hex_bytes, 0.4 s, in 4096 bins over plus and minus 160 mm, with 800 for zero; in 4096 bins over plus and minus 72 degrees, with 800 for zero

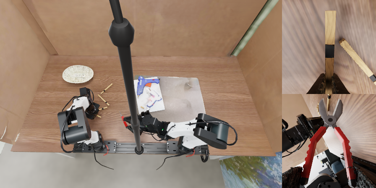R -94 863 291, -88 38 28, 23 87 -44, 59. L -320 955 384, -3 100 9, 38 -7 92, 7. Camera 991, -1 87 49, 100 1 0

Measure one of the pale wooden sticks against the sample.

80080080080080080062173AA556CB798846C16FFF
